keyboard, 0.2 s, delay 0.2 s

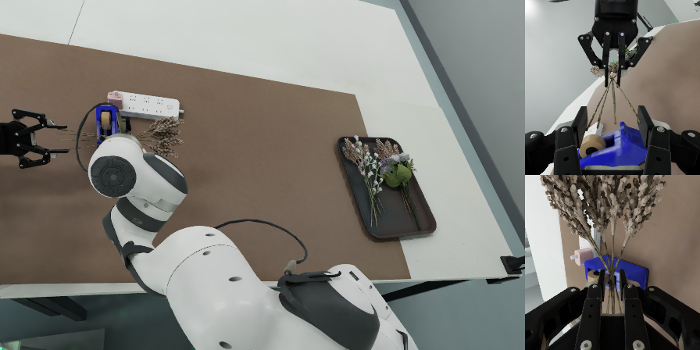R -163 725 501, -14 70 70, 13 72 -68, 21. L -304 725 472, 98 -1 19, 14 69 -71, 56. Camera 851, 23 82 52, 96 -27 0

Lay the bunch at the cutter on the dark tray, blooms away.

R> s1 x21 L> a2 f1 w1 z32
